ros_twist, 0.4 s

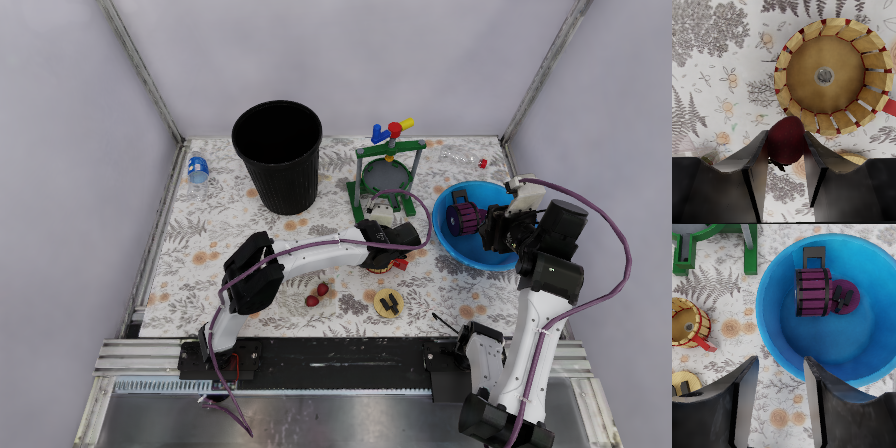R 226 -324 276, 85 15 -51, 17 -98 0, 39. L 239 -65 94, 58 3 -81, -9 -99 -10, 27. Camera -177 8 961, 51 1 -86, 1 -100 -1

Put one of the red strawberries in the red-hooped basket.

right_twist: {linear: {x: 0.000, y: 0.000, z: 0.000}, angular: {x: 0.00, y: 0.00, z: 0.00}}
right_gripper: {position: 0.040}
left_twist: {linear: {x: 0.020, y: -0.016, z: -0.015}, angular: {x: -0.02, y: 0.02, z: 0.00}}
left_gripper: {position: 0.023}
